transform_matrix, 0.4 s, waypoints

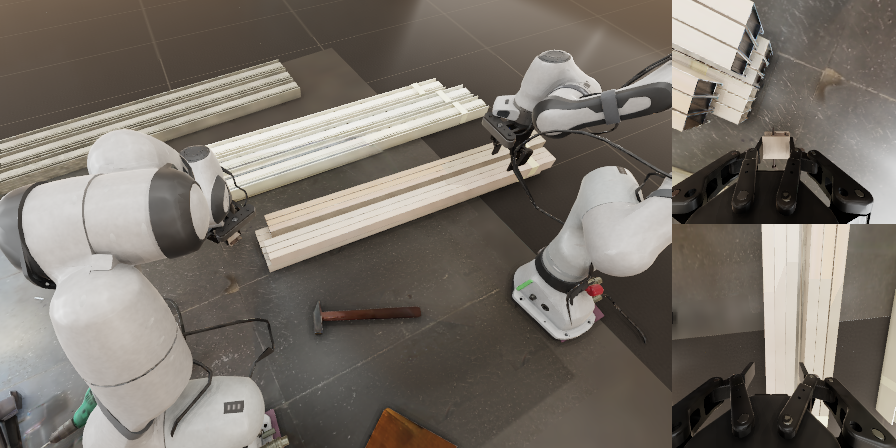R 363 -555 136, -1 -1 -100, 100 -4 -1, 73. L 505 301 49, 0 0 -100, -39 92 0, 41. Camera -158 260 979, 51 -23 -83, -42 -91 0
right matrix: 0.038 0.999 -0.008 0.363 0.999 -0.038 -0.014 -0.555 -0.015 -0.008 -1.000 0.136; gripper: 0.073
left matrix: -0.921 -0.390 0.002 0.505 -0.390 0.921 0.000 0.301 -0.002 -0.001 -1.000 0.049; gripper: 0.041

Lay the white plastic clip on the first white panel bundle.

right matrix: 0.037 0.999 -0.008 0.363 0.999 -0.038 -0.013 -0.555 -0.013 -0.007 -1.000 0.136
left matrix: -0.869 -0.495 0.003 0.500 -0.495 0.869 0.000 0.285 -0.002 -0.001 -1.000 0.120; gripper: 0.001
